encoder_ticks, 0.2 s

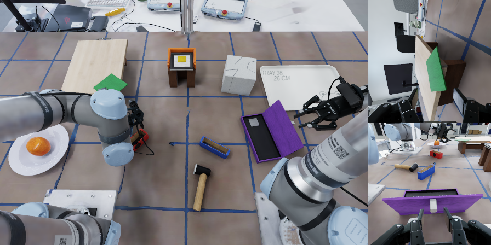R joints 41 -71 113 -74 -63 -166, 367 -417 102, -17 87 -47, 98 19 0, 36. L joints -102 -91 -135 -158 -124 256, 435 296 144, 85 39 -34, -31 -14 -94, 62. Camera 4 -2 725, 49 2 -87, 2 -100 -1
2513,1244,3335,1211,1328,161,36,889,1018,514,249,632,4963,62

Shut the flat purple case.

2525,1238,3362,1184,1337,169,36,889,1018,514,249,632,4963,62
